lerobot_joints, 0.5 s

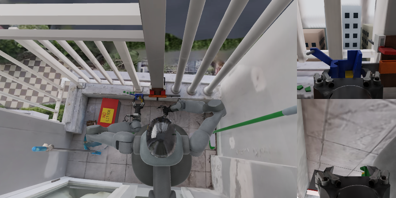R joints 5 56 -93 84 -145 -12 19, 311 34 137, -12 72 -68, -96 -27 -11, 84. L joints 44 -30 52 -114 -42 -24 -64, 428 212 302, 96 -1 -27, -1 -100 0, 72. Camera -11 6 1834, 26 7 -96, 4 -100 -7
{"right_j1.pos": 5.2, "right_j2.pos": 56.3, "right_j3.pos": -93.3, "right_j4.pos": 83.8, "right_j5.pos": -144.8, "right_j6.pos": -12.5, "right_j7.pos": 19.1, "right_grip.pos": 87, "left_j1.pos": 44.0, "left_j2.pos": -30.2, "left_j3.pos": 51.8, "left_j4.pos": -114.3, "left_j5.pos": -42.5, "left_j6.pos": -24.5, "left_j7.pos": -63.8, "left_grip.pos": 75}

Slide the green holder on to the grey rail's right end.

{"right_j1.pos": 5.2, "right_j2.pos": 56.3, "right_j3.pos": -93.3, "right_j4.pos": 83.8, "right_j5.pos": -144.8, "right_j6.pos": -12.5, "right_j7.pos": 19.1, "right_grip.pos": 87, "left_j1.pos": 44.1, "left_j2.pos": -30.0, "left_j3.pos": 52.0, "left_j4.pos": -114.7, "left_j5.pos": -42.2, "left_j6.pos": -24.3, "left_j7.pos": -63.7, "left_grip.pos": 88}
